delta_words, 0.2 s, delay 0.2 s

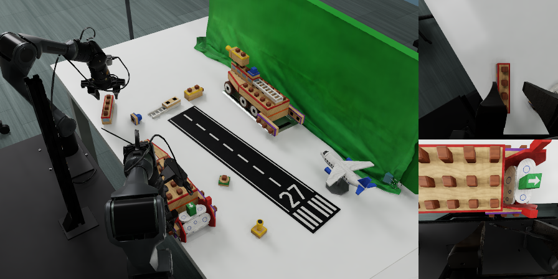R -127 902 717, 10 99 6, 55 -1 -84, 98. L -354 924 1251, -1 94 33, 100 0 6, 56. Camera 994, 0 67 74, 100 0 0

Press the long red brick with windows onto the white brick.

R right 0 open 1 L left 4 down 5 away 1 ccw 1 close 1
